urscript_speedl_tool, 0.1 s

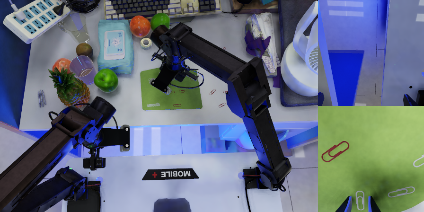R 49 857 401, 1 100 -1, -83 2 56, 19. L -189 795 145, -1 100 0, 3 0 -100, 86. Camera 871, -1 95 32, 100 1 0

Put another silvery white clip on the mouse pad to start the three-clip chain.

speedl(in_tool([-0.005, 0.004, -0.002, -0.02, 0.04, 0.00]), a=5) # right
rq_move(255) # right
speedl(in_tool([0.000, 0.000, 0.000, 0.00, 0.00, 0.00]), a=5) # left
rq_move(1) # left
